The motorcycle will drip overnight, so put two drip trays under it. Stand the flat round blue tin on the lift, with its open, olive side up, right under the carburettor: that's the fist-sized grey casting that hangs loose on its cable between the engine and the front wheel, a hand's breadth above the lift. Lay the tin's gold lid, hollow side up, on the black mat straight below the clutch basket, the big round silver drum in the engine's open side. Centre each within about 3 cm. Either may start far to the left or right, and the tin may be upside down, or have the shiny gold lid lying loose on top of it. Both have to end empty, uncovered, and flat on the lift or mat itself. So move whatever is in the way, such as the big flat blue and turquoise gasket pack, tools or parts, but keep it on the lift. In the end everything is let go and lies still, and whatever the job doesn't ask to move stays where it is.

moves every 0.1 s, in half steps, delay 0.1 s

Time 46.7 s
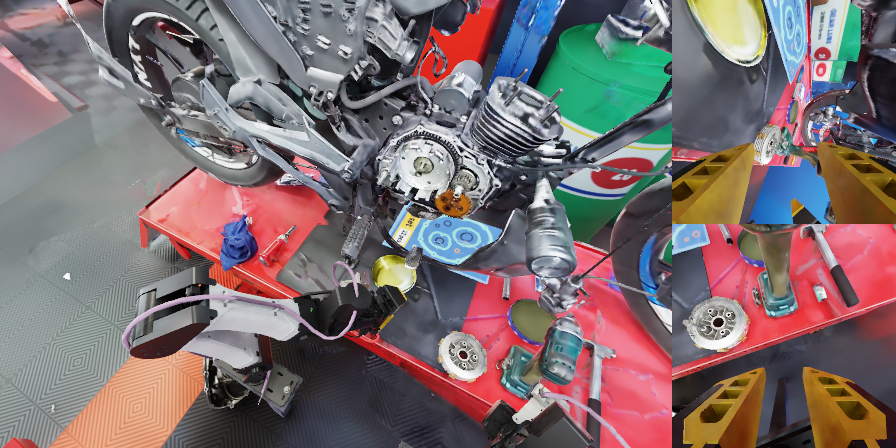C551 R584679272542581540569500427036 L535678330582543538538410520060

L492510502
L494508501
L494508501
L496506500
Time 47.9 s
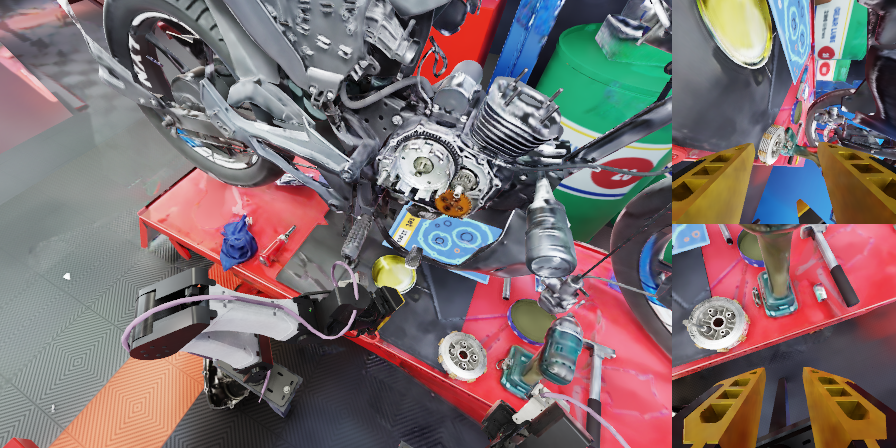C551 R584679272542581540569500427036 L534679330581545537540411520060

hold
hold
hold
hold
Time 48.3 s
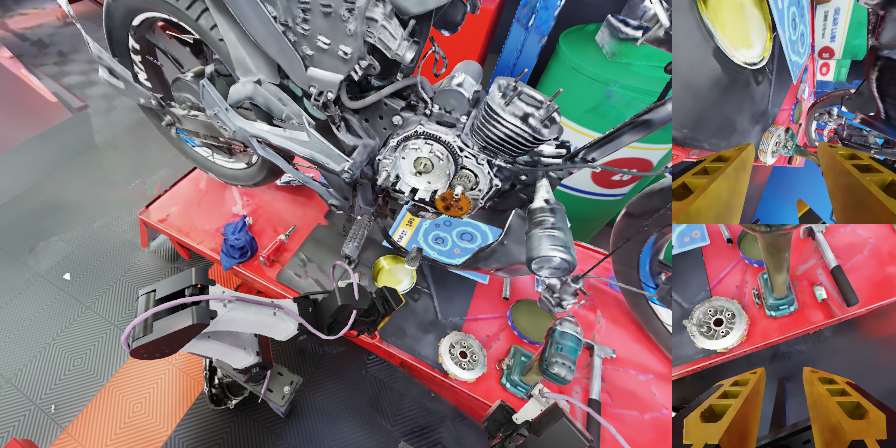C551 R584679272542581540569500427036 L534680330581545537540411520060

hold
hold
hold
hold
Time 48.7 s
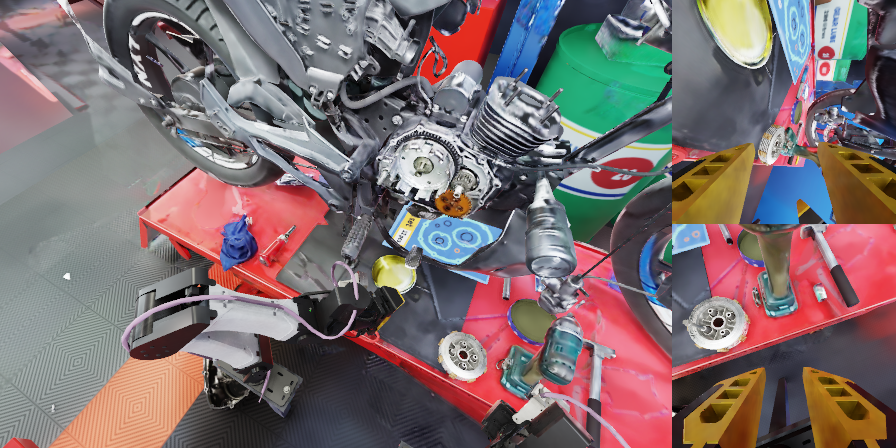C551 R584679272542581540569500427036 L534680330581545537540411520060

done
